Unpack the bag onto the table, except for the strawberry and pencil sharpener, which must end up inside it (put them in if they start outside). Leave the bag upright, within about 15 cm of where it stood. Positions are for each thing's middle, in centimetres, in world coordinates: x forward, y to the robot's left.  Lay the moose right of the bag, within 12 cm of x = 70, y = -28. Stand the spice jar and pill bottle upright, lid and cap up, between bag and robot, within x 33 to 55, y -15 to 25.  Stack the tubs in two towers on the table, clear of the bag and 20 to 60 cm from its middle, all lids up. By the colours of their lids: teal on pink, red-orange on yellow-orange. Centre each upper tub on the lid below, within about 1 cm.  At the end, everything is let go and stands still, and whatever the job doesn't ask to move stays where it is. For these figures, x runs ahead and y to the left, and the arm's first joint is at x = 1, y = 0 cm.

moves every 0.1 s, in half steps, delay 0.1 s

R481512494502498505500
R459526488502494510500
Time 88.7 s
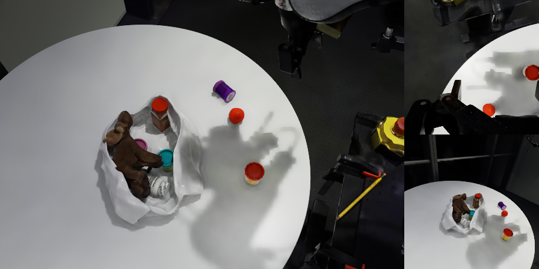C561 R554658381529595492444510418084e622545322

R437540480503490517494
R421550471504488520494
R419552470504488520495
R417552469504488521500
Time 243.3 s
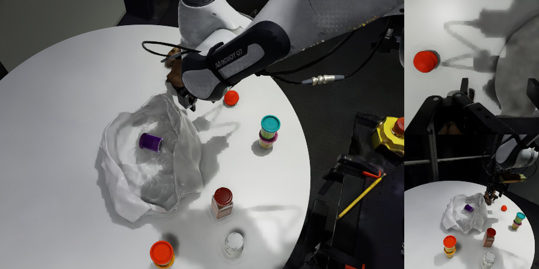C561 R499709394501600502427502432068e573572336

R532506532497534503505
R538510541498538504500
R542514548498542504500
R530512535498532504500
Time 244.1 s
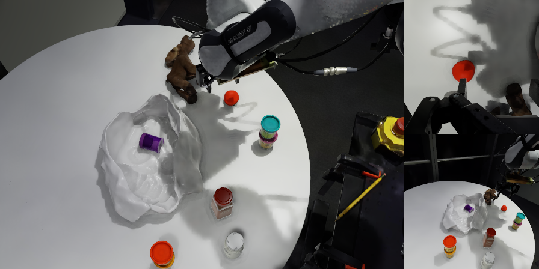C561 R513711407500600501407501464073e574572340

R521534536499530502500e492522527
R517536534499530502500
R515536531499526502500
R507536523498522504500
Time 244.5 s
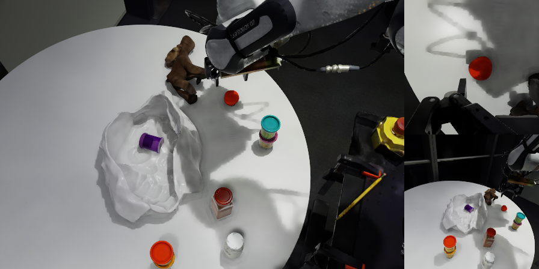C561 R518714413501600502402502478073e574573342

R499534517498518504500
R492532512498514504500
R491532511498514504500
R489532510498512504500
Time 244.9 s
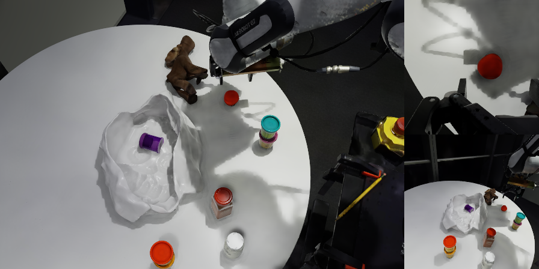C561 R521717415501600502401502487073e574575344

R488532512498512504500
R488528512498510504500
R484524510498508504500
R482520510
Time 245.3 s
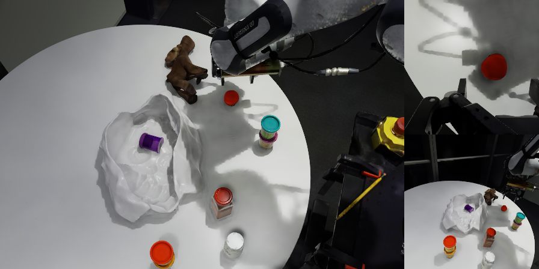C561 R522719416501600502400502493073e573576345

R479516508
R479514508
R479514508
R480516506
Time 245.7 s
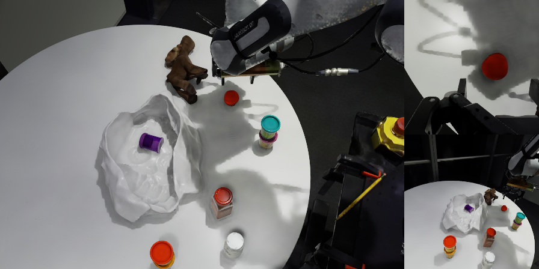C561 R522720416501600502400501494073e573576345

R484514506
R489512506
R494506504
hold
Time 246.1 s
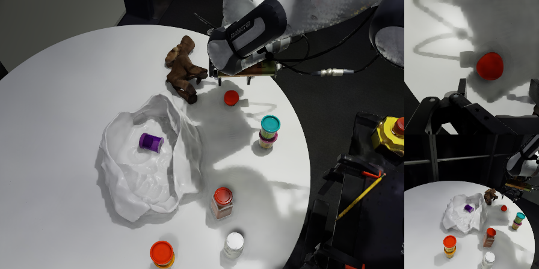C561 R520722417500600501400500495073e572578346

hold
R501496498
R503496497
R503496497
R503496497
R503496497
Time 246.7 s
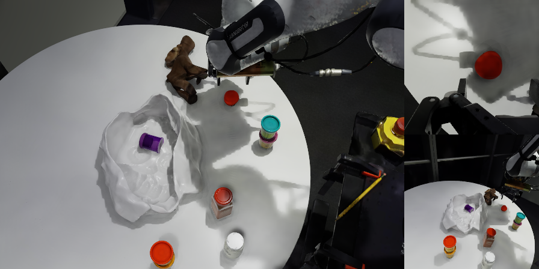C561 R519722417500600501400500495073e571579346

R503496497
R503496497
R503496497
R503496497
R503496497
R503496497
R503496497
R503498497
R504498495
R504500495
R503500497
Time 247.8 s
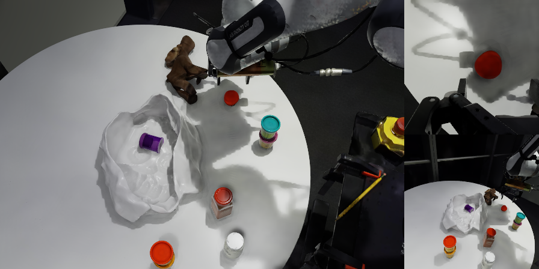C561 R519722417500600501400500494073e572579346

hold
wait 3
R496522500501508498500
R490544502501516498500
R492568503501516498500
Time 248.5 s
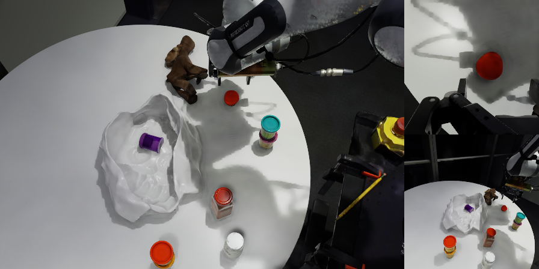C561 R520722417500600501400500495073e572579346

R493582506501516498500
R488576512503512499500
R484570517504510500500
R482562520506506501500
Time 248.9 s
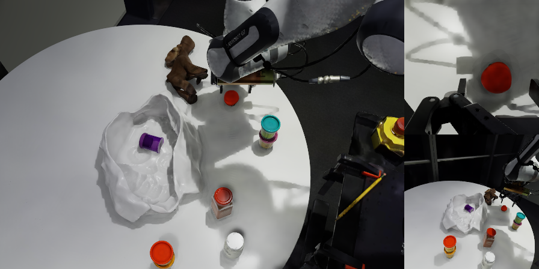C561 R521730415501600499400501500073e569582347

R480556520505506502500
R480548520505506502500
R481544518504506502500
R484540517504504502500
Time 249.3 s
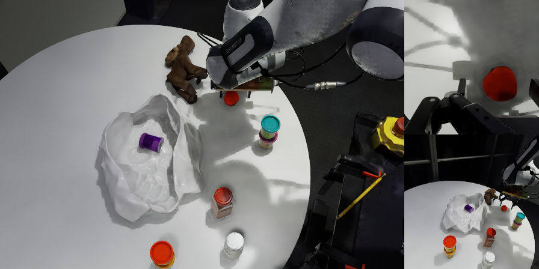C561 R522735415501600499400501501073e567586349

R484540515504504502500
R486540516504504502500
R487540514505504502500
R486536516505504502500
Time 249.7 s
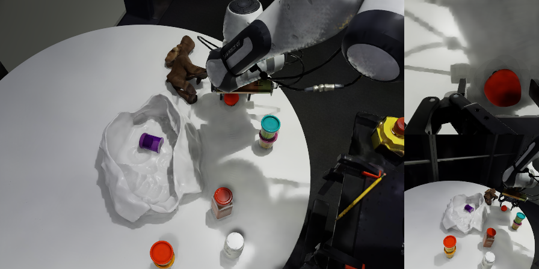C561 R522738415501600499400501502073e567588350

R484530515
R484524515
R483520514
R482520516
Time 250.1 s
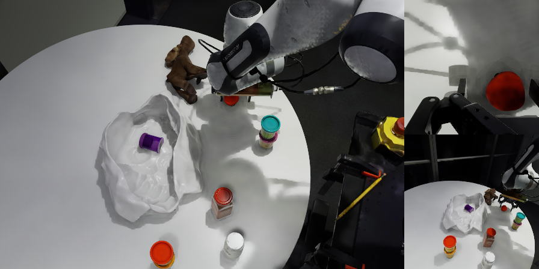C561 R522739415501600500400501502073e566589350

R485518513
R491516509
R495510506
R498504504
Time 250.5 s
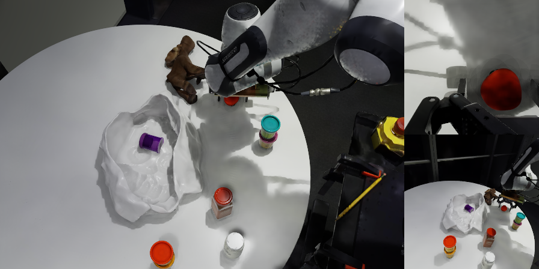C561 R520742416500600501400500503073e565592351

R500498500500500500460
R501494498500500500460
R502494496498500499460
R502494496498500499460
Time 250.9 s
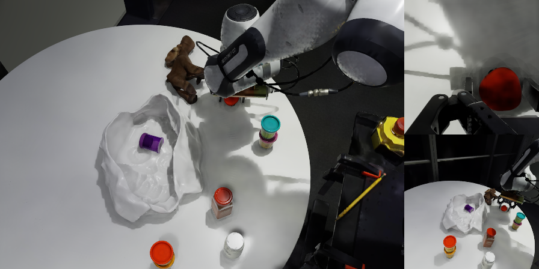C561 R520742417500600502400500503055e565593351

R502494496498500499460
R503496497498500499460
R504496495498500499460
R504496495498498499460
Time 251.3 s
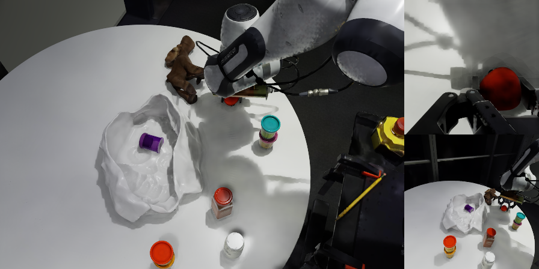C561 R520742417500600502400500503045e565593351

R504496495
R504496495
R504496495
R503496497
R503496497
R503496497
R503498499
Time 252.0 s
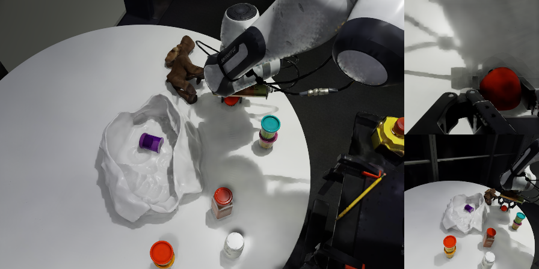C561 R520742417500600501400500503045e565592351

hold
hold
hold
hold
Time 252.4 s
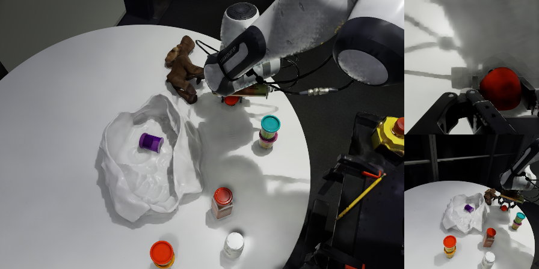C561 R520742417500600501400500503045e565592351

hold
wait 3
R500476500
R500456500
R497428497500492500490
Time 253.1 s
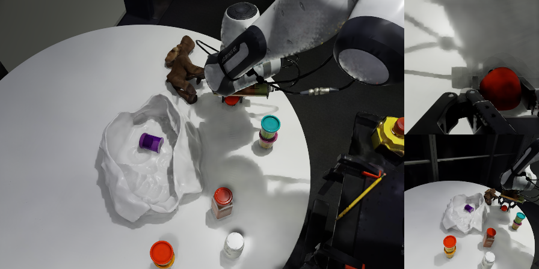C561 R520741417500600501400500502045e566591351

R497408492500484500490
R485392476500470500490
R475384458501458498490
R457392435501450498490
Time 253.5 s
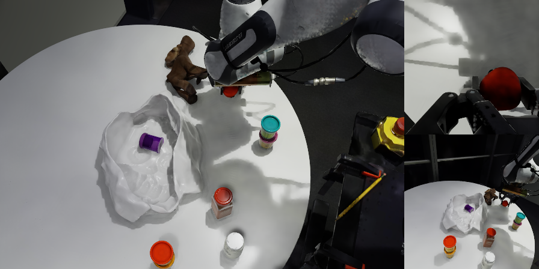C561 R518729416499600501400499492045e569583349

R447404419501446498490
R442428415501448498490
R444448420503452499490
R452466432503460499490
